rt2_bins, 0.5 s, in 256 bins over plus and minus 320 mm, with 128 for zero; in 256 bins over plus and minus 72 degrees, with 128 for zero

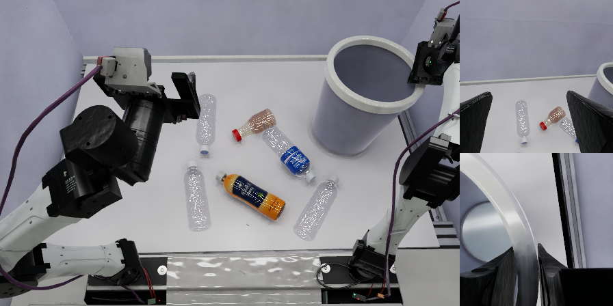R 450 -462 252, 67 -7 -74, -13 -99 -2, 20. L 227 144 515, 98 -16 12, -17 -98 11, 85. Camera -169 41 945, 49 -1 -87, -1 -100 0

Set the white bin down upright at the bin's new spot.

0 128 127 128 128 127 128 82 128 127 128 128 128 128 0
